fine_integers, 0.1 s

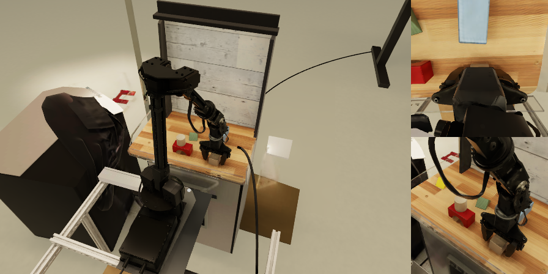R 216 -66 20, 0 0 -100, -5 -100 0, 51. Camera -326 -215 666, 68 22 -70, 31 -95 0
21633,-6643,1968,31398,-792,16,5085

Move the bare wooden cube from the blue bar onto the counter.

21634,-6643,1968,31398,-792,16,5600
